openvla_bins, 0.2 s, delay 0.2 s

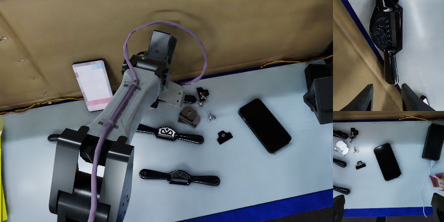R 288 -29 476, -8 -6 100, 98 -17 7, 90. L -57 -61 770, -17 3 99, -24 97 -7, 29. Camera 739, 0 -42 -91

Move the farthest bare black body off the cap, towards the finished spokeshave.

128 128 128 128 128 128 255 127 128 130 128 128 128 80
